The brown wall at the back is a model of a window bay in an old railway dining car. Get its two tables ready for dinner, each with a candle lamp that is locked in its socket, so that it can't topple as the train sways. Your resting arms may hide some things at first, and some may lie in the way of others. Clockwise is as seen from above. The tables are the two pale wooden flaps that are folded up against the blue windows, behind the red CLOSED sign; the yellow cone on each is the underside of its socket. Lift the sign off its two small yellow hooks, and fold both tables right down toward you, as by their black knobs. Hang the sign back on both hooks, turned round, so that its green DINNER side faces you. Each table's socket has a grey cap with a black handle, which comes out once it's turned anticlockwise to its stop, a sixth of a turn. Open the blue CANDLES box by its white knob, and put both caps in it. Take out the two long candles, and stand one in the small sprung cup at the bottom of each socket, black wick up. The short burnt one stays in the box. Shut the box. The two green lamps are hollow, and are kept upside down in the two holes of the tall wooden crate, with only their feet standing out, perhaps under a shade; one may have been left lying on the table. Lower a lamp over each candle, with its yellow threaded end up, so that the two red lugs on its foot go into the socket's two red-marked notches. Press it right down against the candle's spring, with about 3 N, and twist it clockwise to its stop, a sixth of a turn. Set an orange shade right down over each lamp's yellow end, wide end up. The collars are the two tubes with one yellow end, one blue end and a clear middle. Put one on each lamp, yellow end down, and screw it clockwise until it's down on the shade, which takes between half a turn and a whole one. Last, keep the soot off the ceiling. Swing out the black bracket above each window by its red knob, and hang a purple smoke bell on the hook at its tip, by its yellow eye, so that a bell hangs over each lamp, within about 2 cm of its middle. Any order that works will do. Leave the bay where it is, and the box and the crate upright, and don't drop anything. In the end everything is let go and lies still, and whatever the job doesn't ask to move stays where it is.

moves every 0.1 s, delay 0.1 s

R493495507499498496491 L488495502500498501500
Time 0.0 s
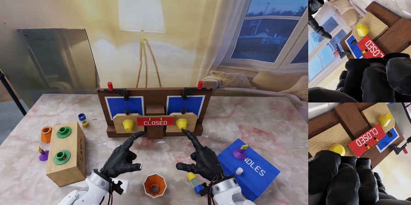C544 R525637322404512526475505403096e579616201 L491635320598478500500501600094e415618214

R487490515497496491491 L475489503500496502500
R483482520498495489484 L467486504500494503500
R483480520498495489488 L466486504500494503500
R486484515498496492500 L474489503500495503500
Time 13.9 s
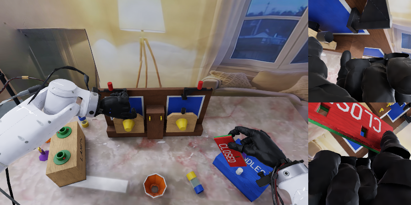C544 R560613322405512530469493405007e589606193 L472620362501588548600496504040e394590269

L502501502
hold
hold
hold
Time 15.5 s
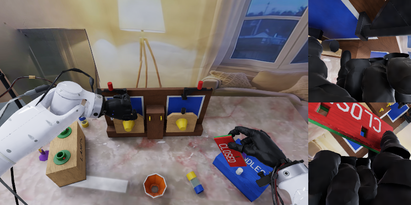C544 R560613322405512530469493405007e589606194 L472626365499586550600500503040e397590271

L500508502
L500506501
L500507501
L500508501
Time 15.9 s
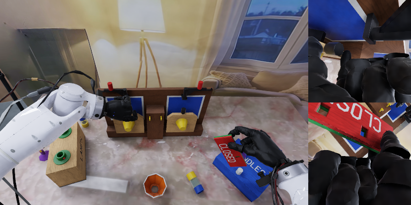C544 R560613322405512530469493405007e589606194 L472628366499586550600500503040e398591271

L500507501
L500504500500500500470
L500501500500500500470
L500501500500500500491
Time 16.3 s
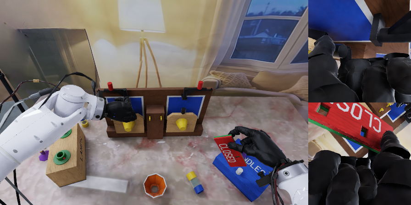C544 R560613322405512530469493405007e589606194 L472630367498587550600500503018e398591272

L501500500
hold
hold
L501500500500500500505
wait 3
L501501492
L501501485501500500500
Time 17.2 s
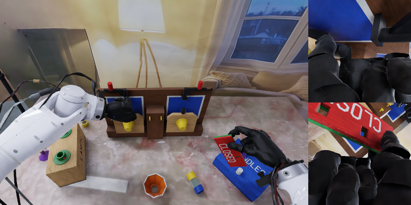C544 R560613322405512530469493405007e589606194 L472630367498586550600501503017e398591271

L502503474502501500500
L502505468502501500500
L502510464502500500500
L502513463503500500500
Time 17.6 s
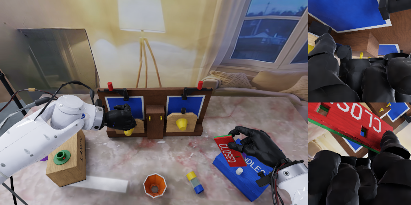C544 R560613322405512530469493405007e589606194 L472632357498585553600501503016e393592264

L501509476
L501513478
L500517475502500500500
L500514479
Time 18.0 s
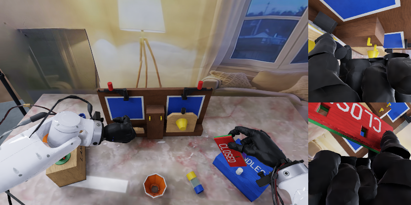C544 R560613322405512530469493405007e589606194 L472637348498583556600500504015e389592257

L500518479501501500500
L500523478
L500520481
L500523482500501501500
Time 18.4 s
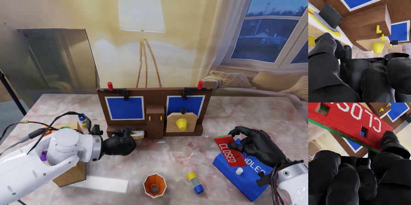C544 R560613322405512530469493405007e589606194 L473643340499581558600499503014e386593251

L500527483503500501500
L500523485
L499524489500500501500
L499525491
